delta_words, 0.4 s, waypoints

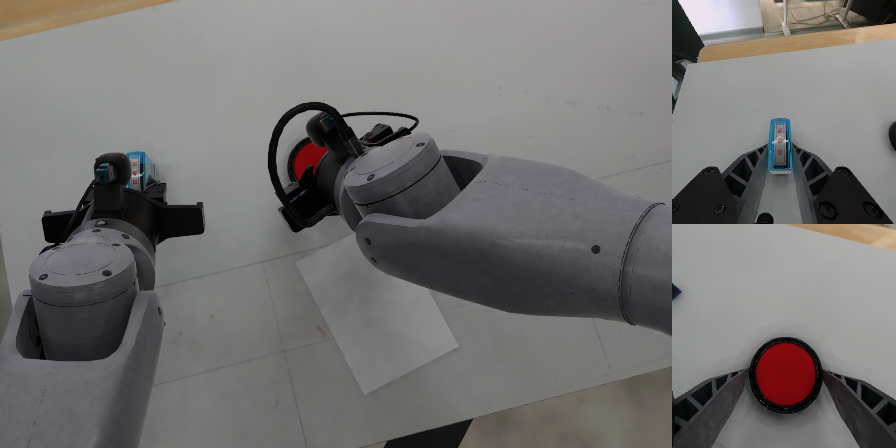R -12 990 317, -28 87 41, 82 -1 57, 68. L -192 968 289, -4 77 64, 100 0 6, 20. Camera 1007, 0 97 25, 100 0 0

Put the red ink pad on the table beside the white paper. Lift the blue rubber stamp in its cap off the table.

R right 1 up 9 near 1 tipaway 0 close 40 L left 1 up 3 near 1 ccw 1 close 20
